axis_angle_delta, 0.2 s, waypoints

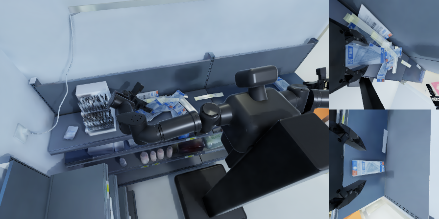R 304 -690 109, 76 2 -65, 5 -100 3, 103. L 362 446 95, 15 -63 -76, -92 -37 13, 76. Camera -367 512 1027, 59 -14 -80, -23 -97 0

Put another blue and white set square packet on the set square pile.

right position: -2.0 1.1 2.5; rotation: 0.40 -0.43 0.81 0.3; gripper: 10.3
left position: 0.3 0.0 2.6; rotation: 0.00 -1.00 0.02 0.9; gripper: 6.2
